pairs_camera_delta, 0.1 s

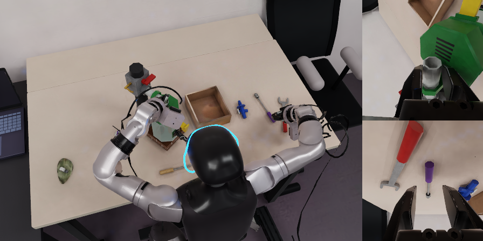R 376 -19 1207, -19 6 98, -93 32 -20, 33. L -56 -57 1024, 24 -23 94, -45 84 32, 25. Camera 1067, 0 -53 -85

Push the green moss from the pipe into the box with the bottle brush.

R: position x=+7 y=+3 z=+0 rotation rx=-0.5 ry=+1.0 rz=+0.0 grip=+1 | L: position x=+7 y=+0 z=-7 rotation rx=+0.6 ry=+0.5 rz=-0.3 grip=-25
